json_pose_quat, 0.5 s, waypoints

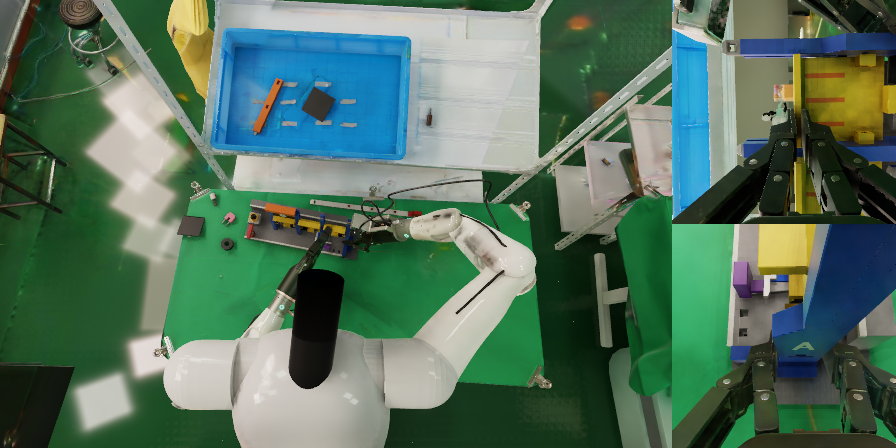R 403 -92 52, 13 63 -76, 98 -20 0, 34. L 396 -27 144, 85 -52 0, -1 -1 -100, 5. Camera 40 -42 1347, 30 -1 -95, -1 -100 1
{"right": {"position": [0.403, -0.092, 0.052], "rotation": [0.218, -0.728, -0.593, -0.266], "gripper": 0.034}, "left": {"position": [0.396, -0.027, 0.144], "rotation": [0.341, -0.348, 0.617, -0.618], "gripper": 0.005}}

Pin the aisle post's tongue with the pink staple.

{"right": {"position": [0.403, -0.095, 0.053], "gripper": 0.049}, "left": {"position": [0.393, -0.025, 0.144], "gripper": 0.020}}
